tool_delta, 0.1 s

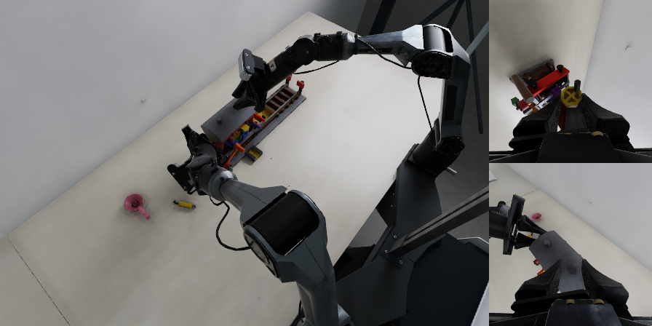R -19 607 573, -72 69 -5, -6 1 100, 36. L -111 675 468, -13 63 77, -54 -69 48, 35. Camera 797, 0 85 52, 100 0 0

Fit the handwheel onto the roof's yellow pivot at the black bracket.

R496498485501499501501 L502500499499502499465
